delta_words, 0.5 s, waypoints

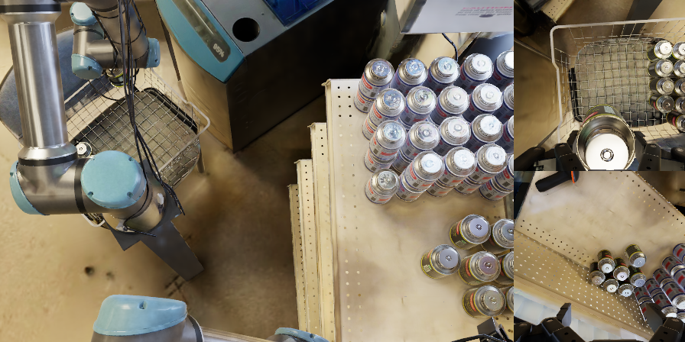R 394 914 -15, 35 89 29, -57 -5 82, 88. L -434 1577 809, 0 100 0, -75 0 -66, 65. Camera 1312, 0 96 29, 100 0 0

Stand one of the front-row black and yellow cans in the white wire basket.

L left 6 down 238 near 87 tipaway 0 close 15
